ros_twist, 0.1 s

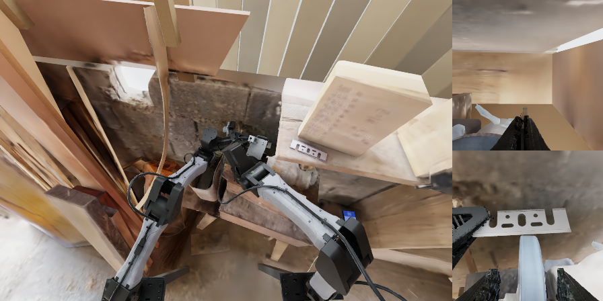R 451 -140 175, 75 -40 -53, -43 -90 7, 38. L 539 -128 137, 16 -99 4, 2 5 100, 4. Camera 110 -3 785, 50 -2 -87, -2 -100 1

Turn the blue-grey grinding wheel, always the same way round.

right_twist: {linear: {x: 0.012, y: -0.028, z: -0.015}, angular: {x: 0.00, y: 0.00, z: 0.00}}
right_gripper: {position: 0.039}
left_twist: {linear: {x: 0.000, y: 0.000, z: 0.000}, angular: {x: 0.00, y: 0.00, z: 0.00}}
left_gripper: {position: 0.000}
